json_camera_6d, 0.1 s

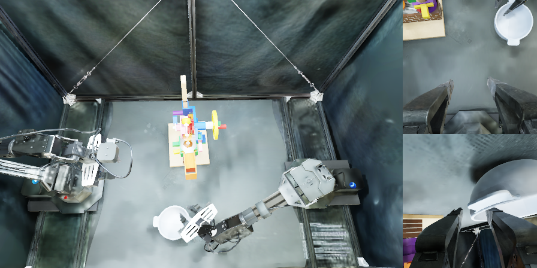R -60 295 958, -50 -4 86, -73 57 -39, 27. L -269 110 810, 49 36 79, 1 91 -42, 44. Camera 1043, 2 -43 -90
{"right": {"position": [-0.060, 0.295, 0.958], "rotation": [0.471, 0.824, 0.316, -0.725, 0.565, -0.393], "gripper": 0.027}, "left": {"position": [-0.269, 0.110, 0.810], "rotation": [0.870, -0.217, -0.444, 0.014, 0.908, -0.418], "gripper": 0.044}}

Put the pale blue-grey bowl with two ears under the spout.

{"right": {"position": [-0.060, 0.294, 0.960], "rotation": [0.469, 0.825, 0.314, -0.729, 0.563, -0.390], "gripper": 0.026}, "left": {"position": [-0.269, 0.110, 0.810], "rotation": [0.869, -0.217, -0.444, 0.014, 0.908, -0.418], "gripper": 0.045}}
